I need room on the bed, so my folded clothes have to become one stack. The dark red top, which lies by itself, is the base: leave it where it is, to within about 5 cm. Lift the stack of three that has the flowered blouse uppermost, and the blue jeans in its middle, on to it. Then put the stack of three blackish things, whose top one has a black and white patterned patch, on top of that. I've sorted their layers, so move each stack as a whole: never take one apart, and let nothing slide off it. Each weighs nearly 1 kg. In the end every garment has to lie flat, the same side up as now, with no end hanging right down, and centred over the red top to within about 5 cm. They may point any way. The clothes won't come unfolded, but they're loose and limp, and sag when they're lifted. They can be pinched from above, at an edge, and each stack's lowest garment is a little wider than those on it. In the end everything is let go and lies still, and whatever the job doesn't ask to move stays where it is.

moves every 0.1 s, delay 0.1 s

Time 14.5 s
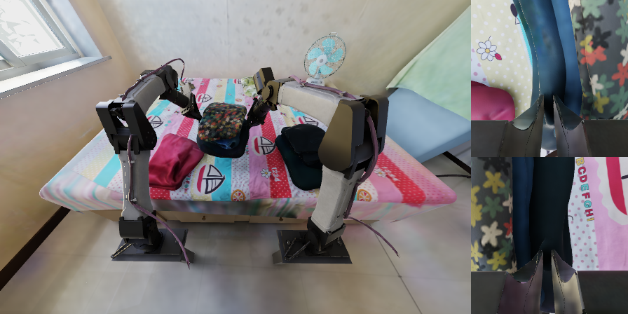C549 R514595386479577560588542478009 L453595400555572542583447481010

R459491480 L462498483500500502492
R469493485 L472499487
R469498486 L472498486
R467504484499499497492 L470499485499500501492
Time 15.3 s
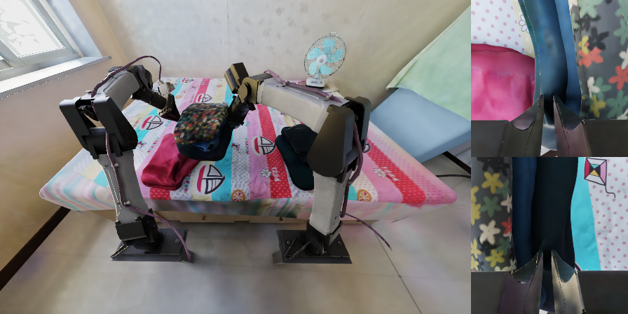C549 R492589377477575562587544479009 L431593391551574543586452481010

R461511483498499496492 L463500483500500501492
R469511487498499497492 L470500487
R469512486499500497492 L470501487500500501492
R468512485499500497492 L470501487500500501491
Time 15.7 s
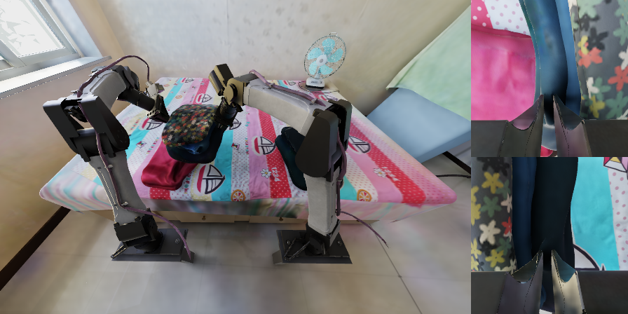C549 R481589373476575562587545480009 L420592387549575544587454482010

R462512482499500497492 L463501484500500502492
R469512486499499497492 L471500488
R470511487499500498492 L471499489501500502492
R469510486500500498492 L470497489502501502492
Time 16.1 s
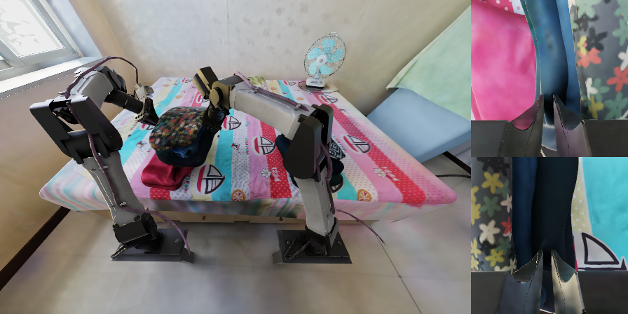C549 R470589369474575561587545481009 L409593382547576544588456483010

R462510484500500499492 L463496487502501503492
R469511487 L470496492503501502492
R470513488501501500492 L471502494502502502492
R469515487500501502492 L470507493501502502492
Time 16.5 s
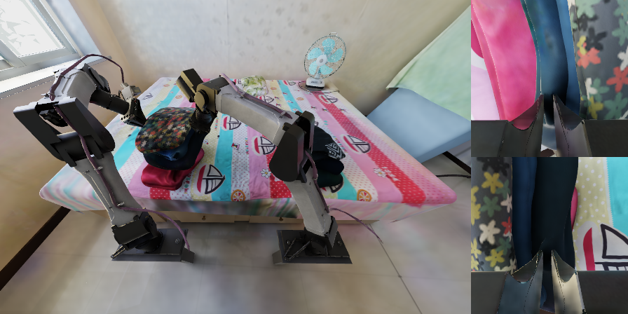C549 R459589365472574561586547483009 L398591377544577546590459483010

R470515488 L472509494
R473522490500501501492 L474521496
R477528491 L479529499499502498492
R487539493499502497492 L488540501498502497492
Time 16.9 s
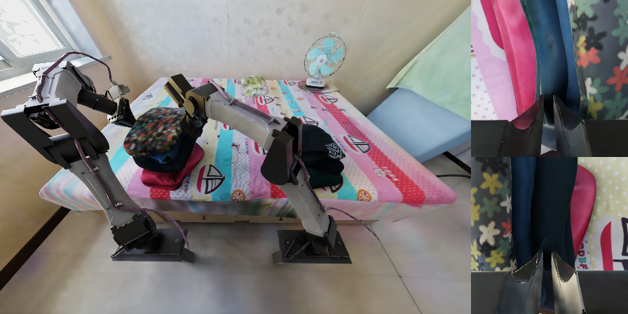C549 R450590362468571562584551485009 L389590373540578549592464482010

R494550494497502494492 L495547501496502495492
R500556493496502491492 L502544498495502494492
R501546494497501492492 L503533498496501495492
R501539495498501493492 L502526498497501496492
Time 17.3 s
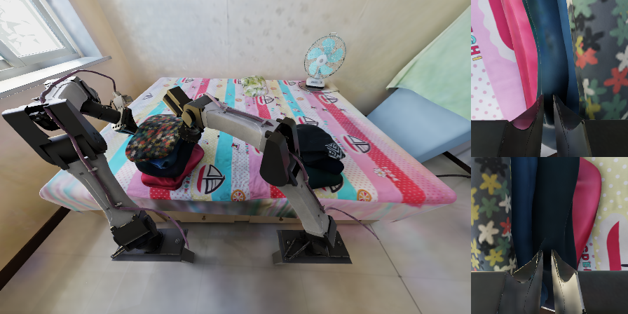C549 R447598361469572562584552483009 L386601374541578548591463481010

R502536495498500494492 L503522497497500496492
R503536495498500494492 L503521497497500497492
R503533494498500494492 L504520497497500497492
R503528494499500495492 L504519497497500497492
